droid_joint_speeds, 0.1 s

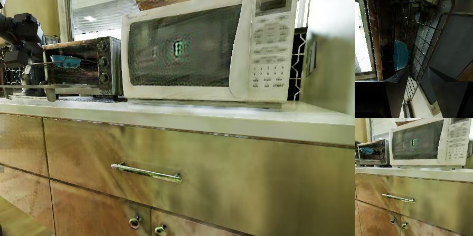R joints 34 60 30 4 11 88, 303 166 178, 84 33 -42, -34 -27 -90, 34. Camera -45 -595 57, 86 49 -16, 49 -87 0

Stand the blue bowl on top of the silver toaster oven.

[0.00, 0.01, 0.02, -0.01, -0.03, 0.03, 0.61]
